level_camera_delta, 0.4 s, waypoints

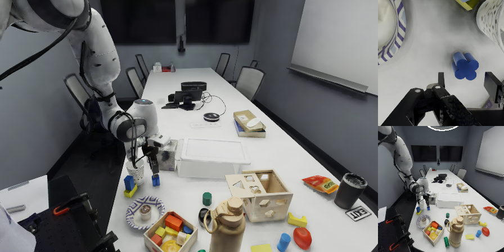R -164 575 655, 1 100 2, -38 -1 92, 56. Camera 664, 0 46 89, 100 0 0

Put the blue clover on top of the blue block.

R500554512498511502501
